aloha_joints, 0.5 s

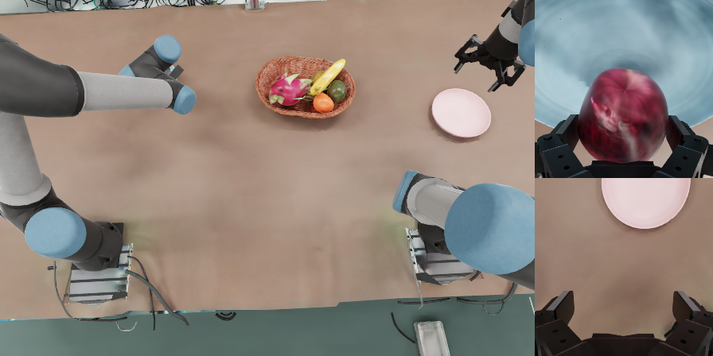R joints -205 -117 117 -90 -91 18, 328 -536 313, 0 -2 -100, -68 -73 1, 85. L joints -218 -61 111 -135 -50 84, 609 428 54, 34 54 -77, -84 54 1, 74. Camera -181 8 985, 36 0 -93, -4 -100 -1
[-3.799, -1.065, 1.933, -2.359, -0.878, 1.459, 0.87, -3.572, -2.038, 2.037, -1.574, -1.588, 0.320, 1.00]

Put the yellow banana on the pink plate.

[-3.862, -1.170, 1.907, -2.176, -0.885, 1.377, 1.00, -3.572, -2.038, 2.037, -1.574, -1.588, 0.320, 1.00]
